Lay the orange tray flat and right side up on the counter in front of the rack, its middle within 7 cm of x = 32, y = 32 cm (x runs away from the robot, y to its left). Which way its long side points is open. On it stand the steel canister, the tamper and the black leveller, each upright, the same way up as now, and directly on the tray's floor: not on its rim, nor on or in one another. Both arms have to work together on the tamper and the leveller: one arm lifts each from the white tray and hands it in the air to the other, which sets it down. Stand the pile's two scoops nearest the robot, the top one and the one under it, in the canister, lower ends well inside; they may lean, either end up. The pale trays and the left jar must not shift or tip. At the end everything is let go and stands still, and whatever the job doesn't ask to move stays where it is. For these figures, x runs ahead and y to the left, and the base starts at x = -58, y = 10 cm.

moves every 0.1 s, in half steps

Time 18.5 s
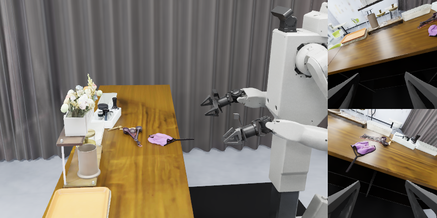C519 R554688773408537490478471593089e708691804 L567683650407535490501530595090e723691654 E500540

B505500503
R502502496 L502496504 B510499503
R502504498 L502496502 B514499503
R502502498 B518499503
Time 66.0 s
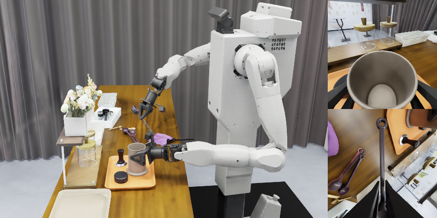C519 R465681716456581462470447421012e519640841 L462698647408521534535499594084e620697636 E500540

R509436416511456542490 L501508504
R509436408511456542490 L500506502500502500514
R514438405511456540490 L500504502500502498508
R516438403513456540490 L500504502499500498507
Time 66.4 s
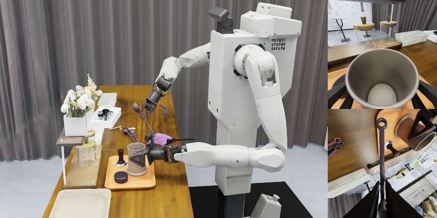C519 R468672698447571454515454412012e510641831 L462699647408520535535499594089e620697636 E500540

R514436403513454542490
R514438403511454542490e455502436 L513494499
R512438404511456542490e457500437 L523494491
R516442405511456540490 L547488484
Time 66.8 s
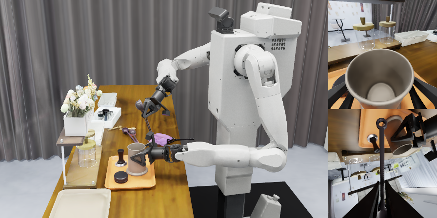C519 R472664680445562444552473419012e502642819 L464698647408520534535500594090e623696636 E500540

R516444405513456540490 L566490472
R510440414509460539490 L577488470
R508442422508464537490 L578490475
R507454444506474526490 L559490485
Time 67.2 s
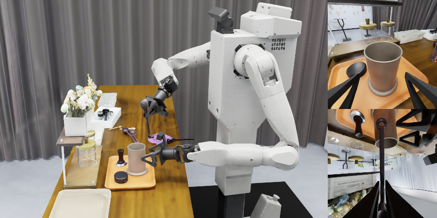C519 R475657664447554434576495435012e495638809 L477696641408521534535500594090e635693633 E500540

R505466462504484517490 L543494491
R500474482500492508490 L521496497
R497482493 L508496500
R496486499 L500494498
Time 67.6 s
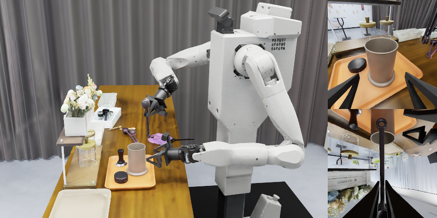C519 R476655661448552432579499439012e492637805 L482697641409522534535500594090e640692633 E500540

R496486501 L500496498
R498486500 L500494500
R498486500 L500496500
R498488500 L500496498
R500494500
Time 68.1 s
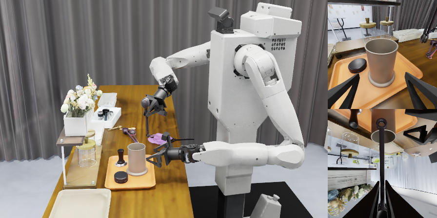C519 R476654661448552432579500439012e492636805 L482696641409522534535500594090e640692633 E500540

hold
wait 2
R492498490
R486496482
R468494460
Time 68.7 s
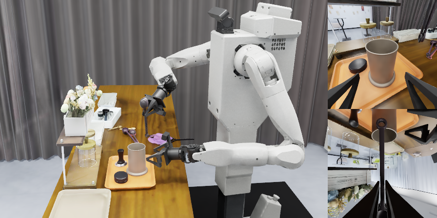C519 R473654659448552432579500439012e491636803 L482696640409521534535500594090e640692633 E500540

R458494441
R452500431502500500490
R454508432
R465532447505500497490
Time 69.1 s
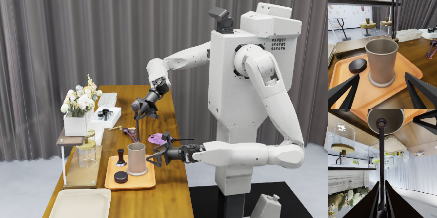C519 R465654649448553432579500439012e488635794 L482696640409521534535500594090e640692633 E500540

R478554464508500494490
R492578482512500493490
R498592491512500491490
R500598498513500489490e516540483
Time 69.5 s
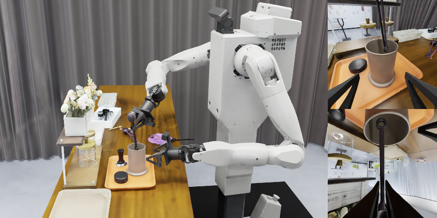C519 R461668644451560437579500439012e488638787 L482696640409521534535500594090e640692633 E500540

R502602499513500489490e516542483
R505592497510500492490
R505578497508500494490
R502558499
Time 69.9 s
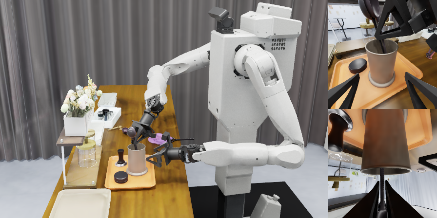C519 R462685644455567441579500439012e490644785 L482696640409521534535500594090e640692633 E500540

R499542498
R500530498
R502520499
R504514499502500500519
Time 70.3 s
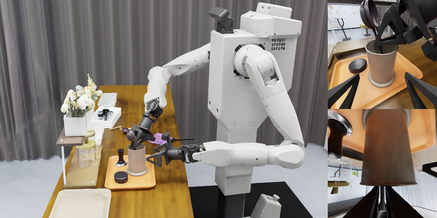C519 R461688644455567441579500439012e491646784 L482696640409521534535500594090e640692633 E500540

R502508499500500500519
R502504499500500500516
R502506500
R502506500
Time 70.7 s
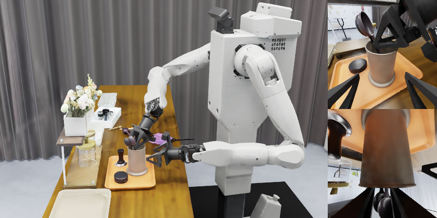C519 R462689643455567441579500439028e491646784 L482696640409521534535500594090e640692633 E500540

R502506500
R500504500
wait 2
R506492508
R511482515
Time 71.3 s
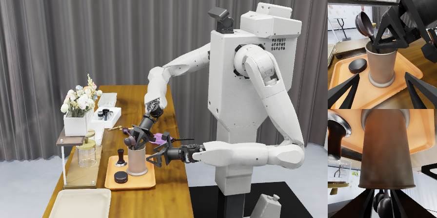C519 R463688643455567441580500440028e491646785 L482696640409521534535500594090e640692633 E500540

R527462535500500500509
R538446556500500500509
R547436583500500500539
R556438595500502500535
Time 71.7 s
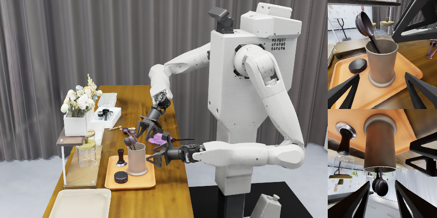C519 R471681651456567440580499440049e492644793 L482696640408521534535500594090e640692633 E500540

R547452579502500500535
R534466557502500500517
R511484531502502500509e512502527
R502490511e507506512
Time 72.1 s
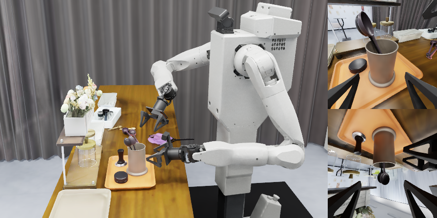C519 R478672664455567441579500439084e494641804 L482696640408521534535500594090e640692633 E500540

hold
R501506502
R501504502
hold
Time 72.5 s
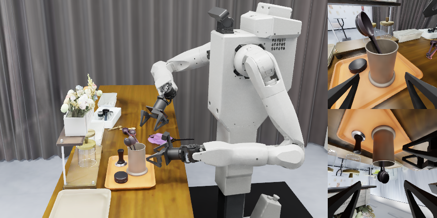C519 R478672664455567441579500439084e494642804 L482696640408521534535500594090e640692633 E500540

hold
hold
hold
hold
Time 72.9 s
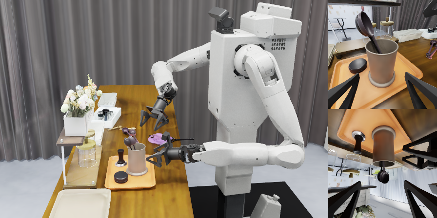C519 R478672664455567441579500439084e494642804 L482696640408521534535500594090e640692633 E500540

hold
hold
hold
hold
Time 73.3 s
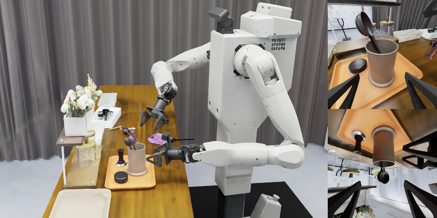C519 R478672664455567441579500439084e494642804 L482696640408521534535500594090e640692633 E500540

hold
hold
hold
hold
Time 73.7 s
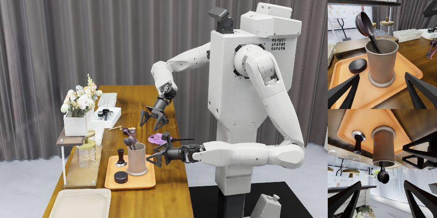C519 R478672664455567441579500439084e494642804 L482696640408521534535500594090e640692633 E500540

done
